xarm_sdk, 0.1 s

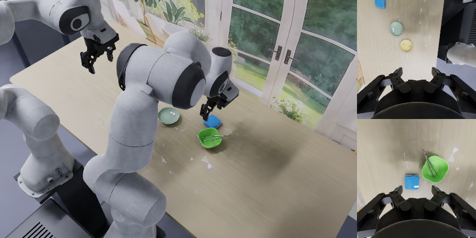R 557 -149 97, -1 1 -100, -100 9 1, 85. L 328 233 311, 0 1 -100, -100 0 0, 85. Camera -221 -588 1122, 50 40 -77, 62 -78 0
right.set_servo_cartesian([557.4, -149.2, 97.4, 179.4, 0.7, -95.0])
right.set_gripper_position(849)
left.set_servo_cartesian([328.4, 233.0, 310.8, 179.9, 0.4, -90.2])
left.set_gripper_position(850)

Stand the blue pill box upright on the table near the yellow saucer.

right.set_servo_cartesian([570.7, -146.3, 76.4, 180.2, 0.0, -96.0])
